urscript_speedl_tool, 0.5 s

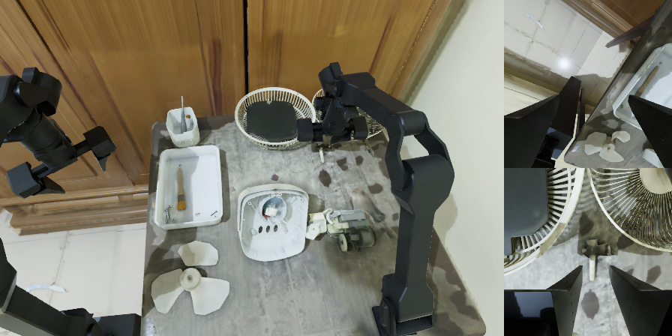R 212 650 544, 0 98 20, 100 -1 4, 32. L -364 529 342, -1 100 7, 79 -4 61, 86. Camera 710, 0 82 57, 100 0 0

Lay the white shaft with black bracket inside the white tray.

speedl(in_tool([-0.010, 0.000, 0.028, -0.01, 0.12, 0.01]), a=5) # right
rq_move(161) # right
speedl(in_tool([0.000, 0.000, 0.000, 0.00, 0.00, 0.00]), a=5) # left
rq_move(2) # left
